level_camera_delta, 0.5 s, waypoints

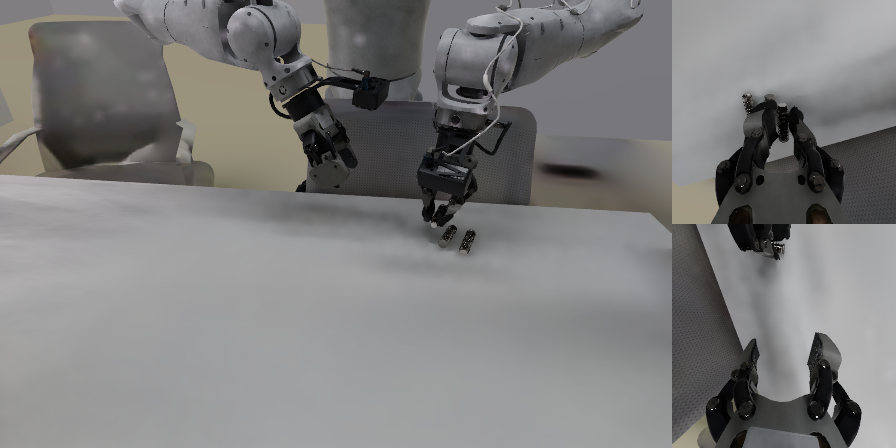R 22 312 621, 52 83 -20, -35 0 -94, 72. L 177 370 585, -12 97 -21, -88 0 47, 15. Camera 417, 1 55 83, 100 -2 0

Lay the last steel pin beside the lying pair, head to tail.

R500500500500500500501 L488503504498500500494
